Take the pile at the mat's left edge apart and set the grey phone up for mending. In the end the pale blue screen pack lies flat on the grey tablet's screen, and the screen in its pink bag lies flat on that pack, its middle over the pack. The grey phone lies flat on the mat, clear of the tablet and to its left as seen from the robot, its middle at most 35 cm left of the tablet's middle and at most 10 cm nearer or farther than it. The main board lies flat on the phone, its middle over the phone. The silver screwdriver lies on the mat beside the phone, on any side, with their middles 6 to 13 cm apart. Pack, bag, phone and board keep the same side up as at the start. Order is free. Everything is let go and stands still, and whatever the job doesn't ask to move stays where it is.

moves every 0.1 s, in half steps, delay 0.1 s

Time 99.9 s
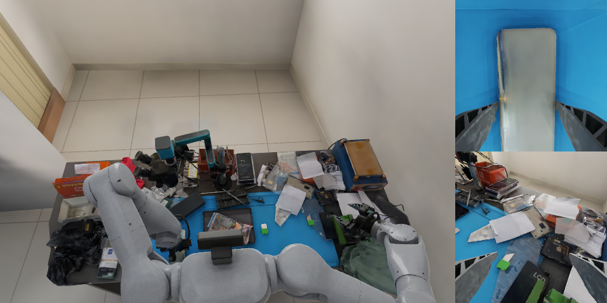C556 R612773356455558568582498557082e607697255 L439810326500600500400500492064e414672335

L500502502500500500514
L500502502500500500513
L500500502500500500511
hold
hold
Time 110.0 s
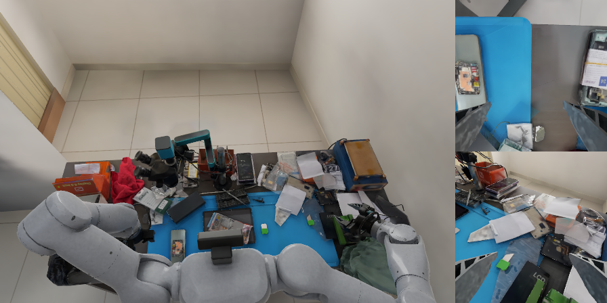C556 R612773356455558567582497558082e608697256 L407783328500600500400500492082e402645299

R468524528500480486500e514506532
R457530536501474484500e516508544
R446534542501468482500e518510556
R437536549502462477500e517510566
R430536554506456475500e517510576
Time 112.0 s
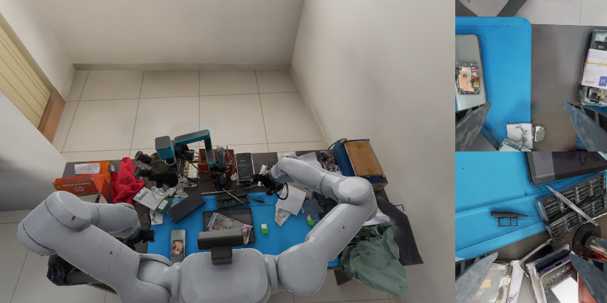C556 R526797394462592510408462501082e589694336 L407783328500600500400500492082e402645299

R411504489518428477500e419476558
R422504485516432477500e419476550
R432504483514436477500e422478542
R440504484512440478500e427480535
R451504486513448480500e432482528
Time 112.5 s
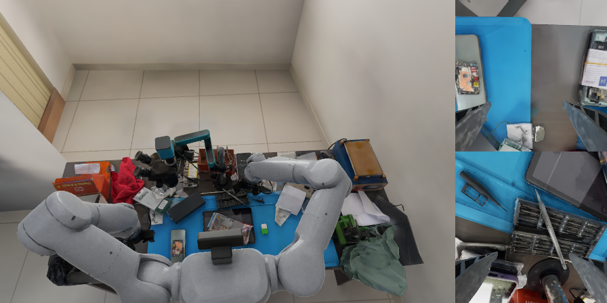C556 R510798391476597506416482448082e573689347 L407783328500600500400500492082e402645299

R460502491511456482500e439484521
R468502491508462485500e448486515
R474502492506470487500e457490511
R483500497506478489500e469492507
R489500498503488493500e482494503
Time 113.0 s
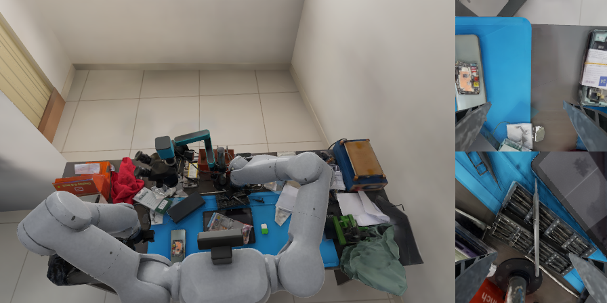C556 R502799389488599508438499421082e560685352 L407783328500600500400500492082e402645299

R496500499e492496501
hold
hold
hold
hold
R500510498500500500460
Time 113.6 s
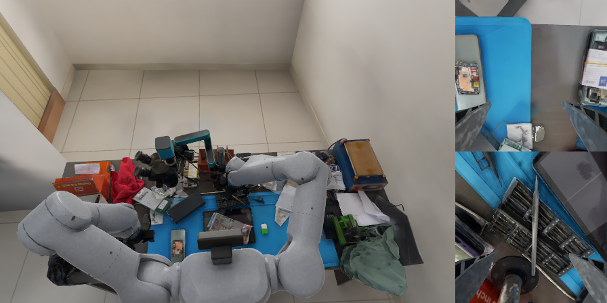C556 R501799389489599508440500420082e558686352 L407783328500600500400500492082e402645299

R499522494500502500460
R501530494500502500460
R501530494500502500475
R502530498500500500487
R500530498
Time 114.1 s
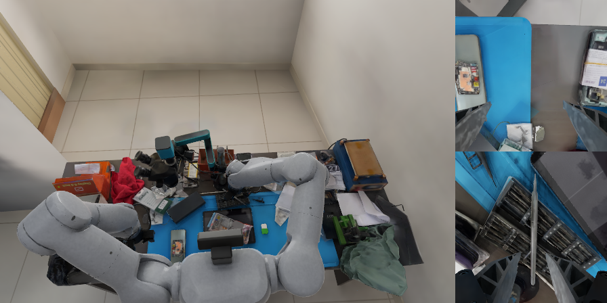C556 R501804388489599509439500421027e557688353 L407783328500600500400500492082e402645299

R500522498
R499514496
R500508498
R500506498
R500504500500500500475
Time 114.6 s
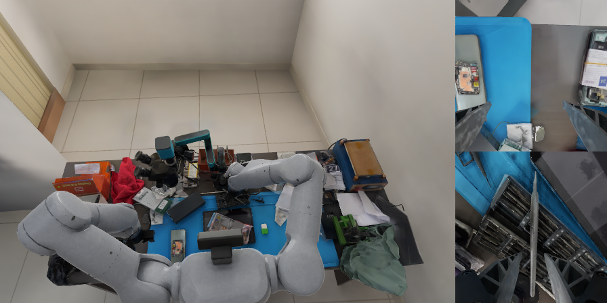C556 R501808388489599508439500421025e556691353 L407783328500600500400500492082e402645299

R500504498500500500475
R500502498500500500488
R500502498500500500493
R500502498500500500493
R500502498500500500493
R500490498
R500478498
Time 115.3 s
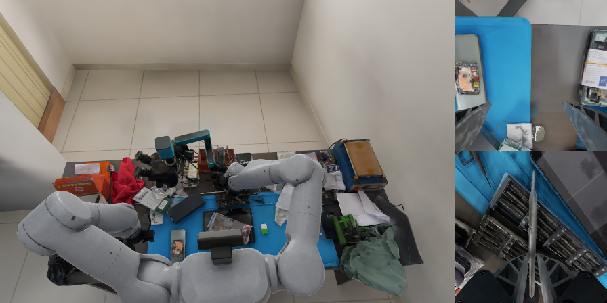C556 R501808388489599508439500420008e556690353 L407783328500600500400500492082e402645299

R490462488500508500493
R478452477500516500493
R464450457500522502493e495462495
R459448450502526502493
R456448445502526500493
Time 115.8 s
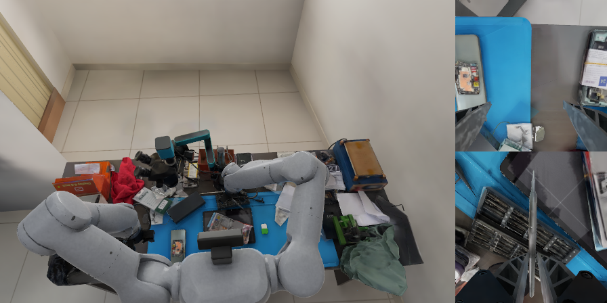C556 R497799381490599509428500430008e556685352 L407783328500600500400500492082e402645299

R452448445500526500493
R457454450500522500493
R463460460502518502493
R478476477502508502493
R491488493
